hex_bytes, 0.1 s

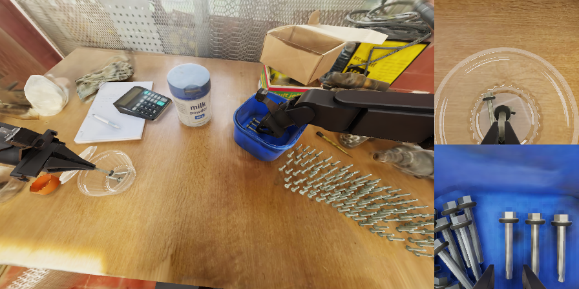R 154 374 296, -39 87 30, 62 0 79, 20. L -311 315 127, 73 68 -2, -5 2 -100, 4. Base. Camera 410, 1 85 52, 100 -1 0

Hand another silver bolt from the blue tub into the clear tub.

7F380182B800800800CDD8067F680380D8117FBFFF800800800
